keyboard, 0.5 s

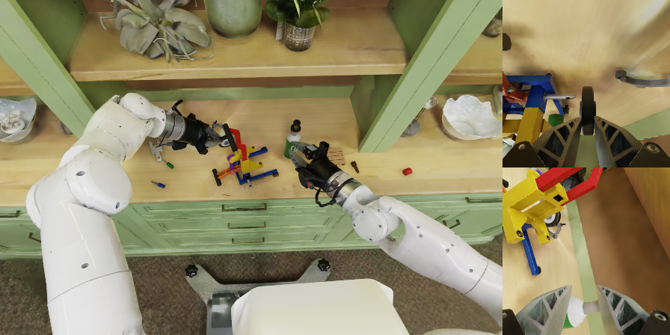R 128 662 446, -57 21 80, 19 -90 38, 28. L -104 726 526, 66 71 26, -35 -2 94, 12. Camera 809, 0 87 50, 100 0 0

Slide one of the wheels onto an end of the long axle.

R> a27 r12 k15 e6 j10 x1 L> d17 f18 w7 x12
